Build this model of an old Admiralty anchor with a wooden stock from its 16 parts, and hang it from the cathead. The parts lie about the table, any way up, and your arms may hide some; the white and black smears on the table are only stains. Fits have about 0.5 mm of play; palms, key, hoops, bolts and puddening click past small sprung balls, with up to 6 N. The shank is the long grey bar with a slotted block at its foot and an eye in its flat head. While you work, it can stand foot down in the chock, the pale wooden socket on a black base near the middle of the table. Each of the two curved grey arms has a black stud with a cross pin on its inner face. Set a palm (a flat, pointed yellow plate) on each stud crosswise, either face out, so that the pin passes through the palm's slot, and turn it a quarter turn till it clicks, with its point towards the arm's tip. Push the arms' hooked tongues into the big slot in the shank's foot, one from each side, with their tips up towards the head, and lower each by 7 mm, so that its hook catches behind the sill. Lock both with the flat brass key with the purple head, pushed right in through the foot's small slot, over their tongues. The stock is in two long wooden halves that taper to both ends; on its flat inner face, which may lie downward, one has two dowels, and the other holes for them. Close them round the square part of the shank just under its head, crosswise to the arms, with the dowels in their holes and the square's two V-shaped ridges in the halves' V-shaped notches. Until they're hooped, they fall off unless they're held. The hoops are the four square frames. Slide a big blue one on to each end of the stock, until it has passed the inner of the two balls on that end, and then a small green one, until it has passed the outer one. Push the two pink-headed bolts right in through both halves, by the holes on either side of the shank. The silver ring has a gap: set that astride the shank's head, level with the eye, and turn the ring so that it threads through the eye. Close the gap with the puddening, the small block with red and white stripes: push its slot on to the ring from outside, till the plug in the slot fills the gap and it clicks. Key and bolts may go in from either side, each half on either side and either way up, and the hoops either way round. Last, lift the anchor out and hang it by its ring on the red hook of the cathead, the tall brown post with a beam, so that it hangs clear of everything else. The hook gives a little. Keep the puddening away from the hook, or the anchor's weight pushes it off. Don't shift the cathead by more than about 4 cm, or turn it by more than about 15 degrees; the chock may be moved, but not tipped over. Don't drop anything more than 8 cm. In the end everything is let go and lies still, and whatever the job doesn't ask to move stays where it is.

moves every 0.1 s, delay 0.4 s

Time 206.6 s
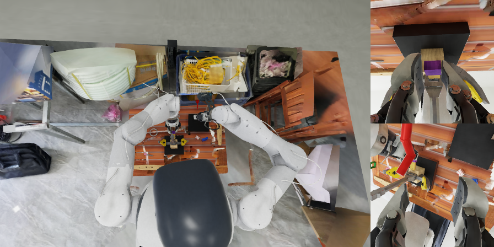C573 R518765342456586526589539524055e610718280 L482812335502594466600498502021e443709303

hold
L500498497
L501498494500502500490
L502498493500503500490
L502499496
hold
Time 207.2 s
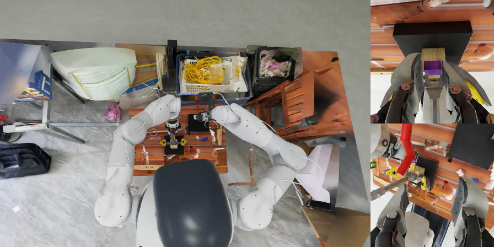C573 R518765342456586526589539524055e610718280 L482812334501594466600499502021e443708304

hold
hold
L500499498
L500500497
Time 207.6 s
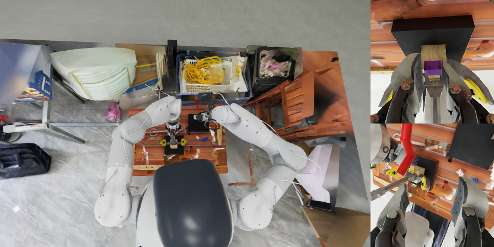C573 R518765342456586526589539524055e610718280 L482812332500594466600500499021e441707304

L501500496
L501500495
L501499495
L501499495
L501500494
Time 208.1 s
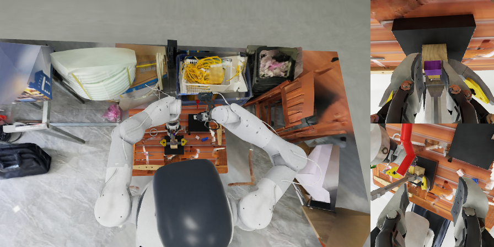C573 R518765342456586526589539524055e610718280 L482812331500594466600500499021e441707304

L501500493
L501500491
L501500490
L501500492
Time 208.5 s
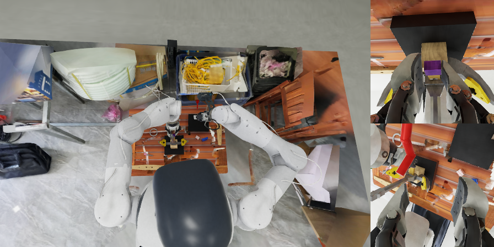C573 R518765342456586526589539524055e610718280 L482812330500594467600500499021e439706304

L501500493
L501500494
L501500494
L501500493
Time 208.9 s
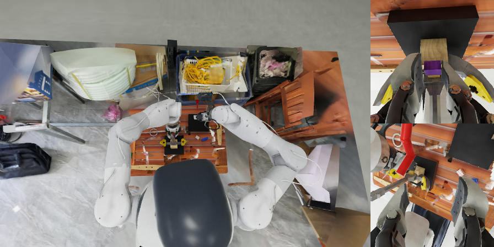C573 R518765342456586526589539524055e610718280 L482812327500594467600500499021e438705304

L501500493
L501500494
L500500496
L500500497
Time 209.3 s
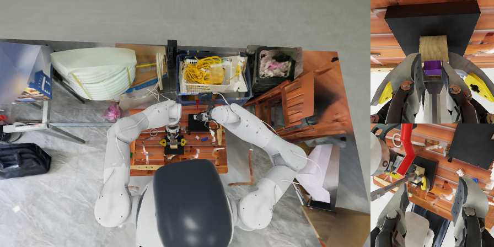C573 R518765342456586526589539524055e610718280 L482812326500594467600500499021e437705304

L501500497
L501500497
L501500497
L501500497
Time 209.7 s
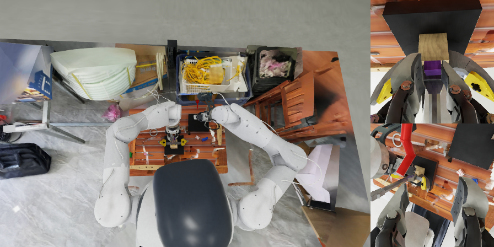C573 R518765342456586526589539524055e610718280 L482812325500594467600500499021e436704304

L501500497
L500500497
L500500497
L500500499499500500517
L500499500500500500517
L501503506500500500513
L501506513
L501508515
L500508513
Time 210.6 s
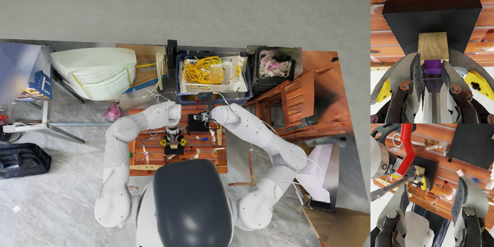C573 R518765342456586526589539524055e610718280 L483812324500594467600500500028e436704304

L500506511
L498504507
L499504506
L499504507
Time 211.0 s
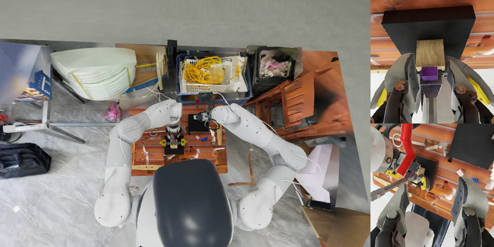C573 R518765342456586526589539524055e610718280 L484813328500594466600499499036e440707304

L500504508
L499504509
L499504507
L498503504
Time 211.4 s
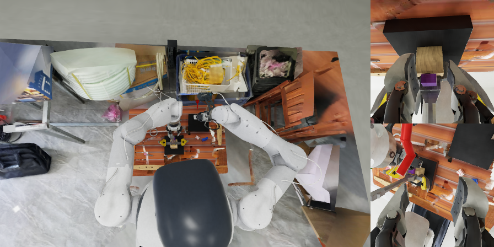C573 R518765342456586526589539524055e610718280 L484815330500594466600499500036e442709304

L498502502
L498501502
L499501502
L499501502
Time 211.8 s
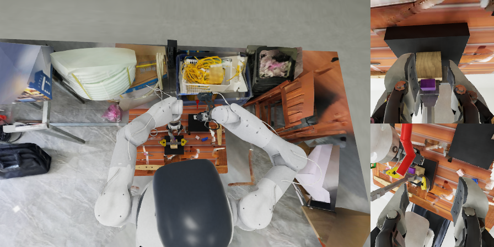C573 R518765342456586526589539524055e610718280 L485816332501594466600499500036e445711303

L498501501
L498501501
L498501502
L498501502
L498501502
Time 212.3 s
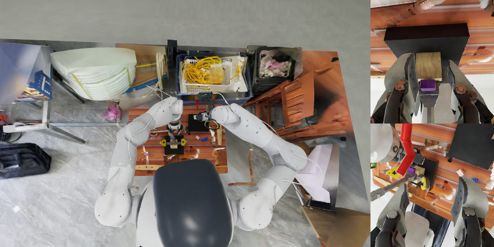C573 R518765342456586526589539524055e610718280 L485816332500594466600499500036e445711303

L499501502
L499501502
L498501502
L498501502
L498501502
L498501502
L498501502
L499501502
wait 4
L500500496500500500470
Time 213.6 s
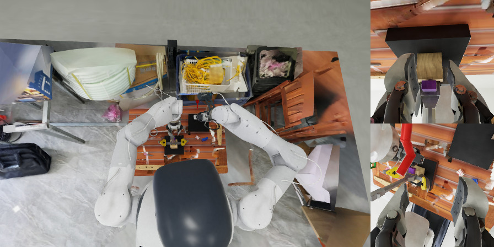C573 R518765342456586526589539524055e610718280 L484816333500594466600500500036e445711303

L500500494500500500470
L501499494500500500481
L502498496
L502498496
L501498496
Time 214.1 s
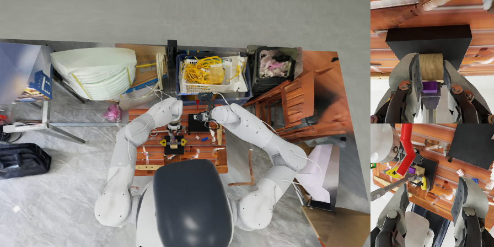C573 R518765342456586526589539524055e610718280 L484817332500594467600500500017e445711303

L501498495
L502499494
L503499493
L503499493
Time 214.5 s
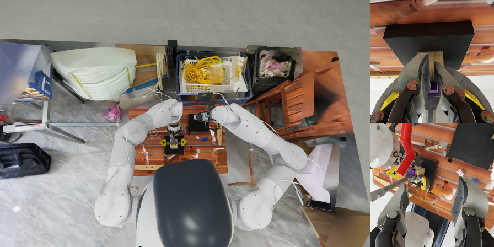C573 R518765342456586526589539524055e610718280 L484817330499594467600500499003e443710303

L503499493
L503500493
L503500493
L503500493
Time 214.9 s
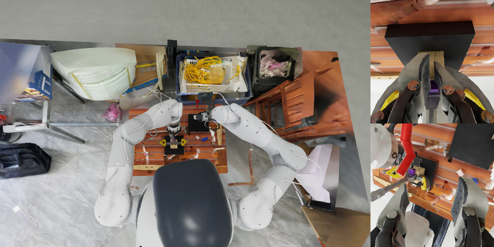C573 R518765342456586526589539524055e610718280 L484816330499595468600500500003e442709303

L503500493
L503500493
L503500493
R512498497497501501482 L501493506499500500500
R525495494493502502483 L500486519500500500500
R533500497494502502489 L499489518
R535507500496502501500 L498495510
R536513498495502501500
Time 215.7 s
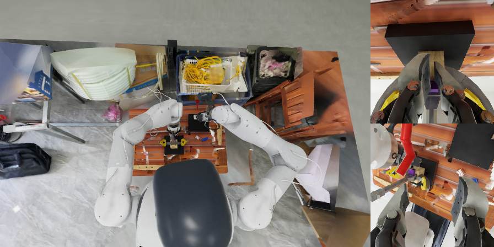C573 R519765342455586525589539523052e610718279 L484816330499595468600500500003e442709303

R522509498496502501500
R521512499497502500500
R525516497496501501500
R533521498495502501500
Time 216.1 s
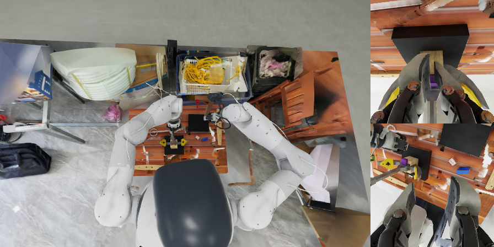C573 R532766340454586519588543519038e616718273 L484813335500595469600500500003e444709303

R521514498497501500500
R519516498497501500500
R523521498497500501500e504508490
R531526497495502501500e505509488
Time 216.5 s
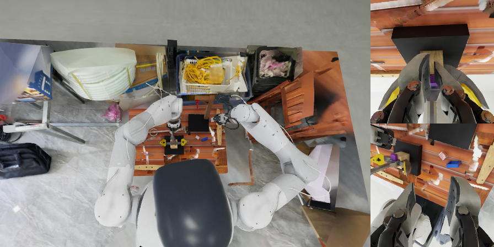C573 R542771339453587516588545515038e620718268 L484813335500595468600500500003e444709303

R519516498497502500500
R517517499497501500500
R519523499497500501500
R525530498496502501500
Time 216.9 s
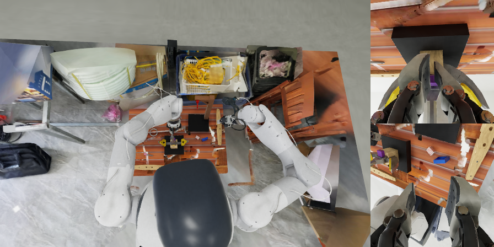C573 R551778338452587513588547513038e622720264 L484813335500595468600500500003e444708303

R516520498497502500500
R513522498496501500500
R513529499496501501500
R516537497495502501500
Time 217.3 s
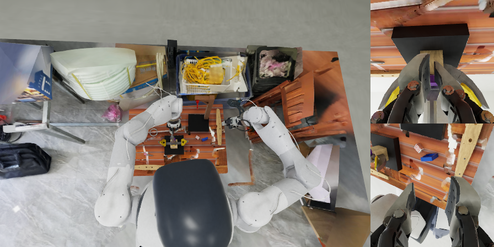C573 R559786338451587510587548510038e622722261 L484813335500595468600500500003e444708303

R510523498497501500500
R503524498497501500500
R499528499497500501500
R500531497496501501500
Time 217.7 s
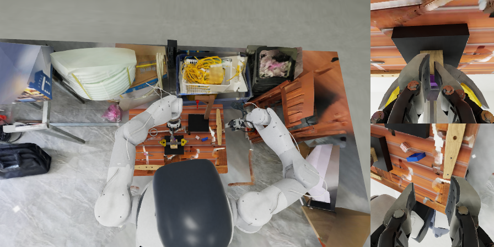C573 R564794338450587507587549507038e622723261 L484813335500595468600500500003e444708303

R501524498497501500500
R501515498
R498512499498500500500
R496512499
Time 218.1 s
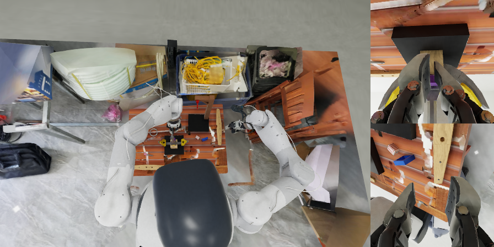C573 R566806337449586504586550504038e619727263 L484813335500595468600500500003e444708303

R496512498e494510502
R497510499498501500500e495509501
R496507500
R497506500
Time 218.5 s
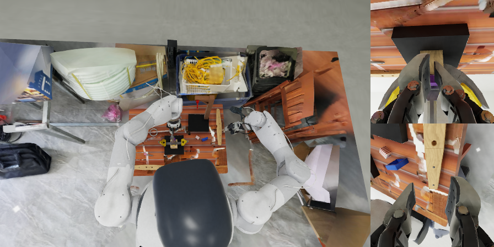C573 R566812337449586502586551502038e617730265 L484813335500595468600500500003e444708303

R497507500
R497507500
R498505499
R500503499
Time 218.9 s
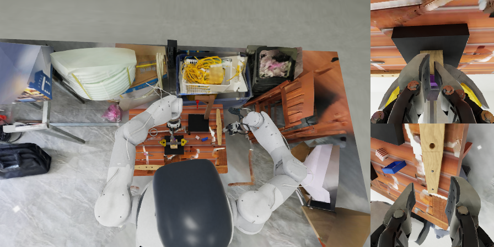C573 R564816337449586501586551501038e615732266 L484813335500595468600500500003e444708303

R500502499
hold
hold
hold
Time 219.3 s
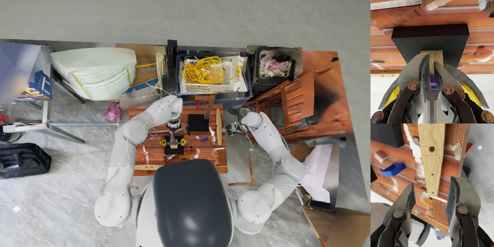C573 R563817337449586501586551500038e615733266 L484813335500595468600500500003e444708303

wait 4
R495509500499500501500
R491516500
R490517499
R494510499
R496508500
R496508500
R495509499
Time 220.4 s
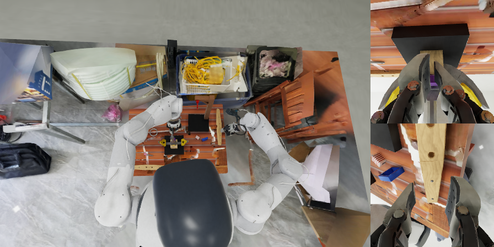C573 R561822337448586500586552500038e613735268 L484813335500595468600500500003e444708303

R496507499
R497506500
R498504500
R498505500
